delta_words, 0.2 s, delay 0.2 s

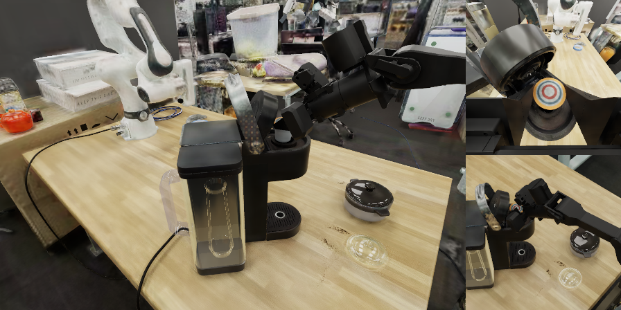R 105 222 521, -67 55 50, 60 0 80, 47. Camera 536, -2 50 86, 100 5 0

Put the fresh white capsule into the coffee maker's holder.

R down 7 tipaway 0 close 5
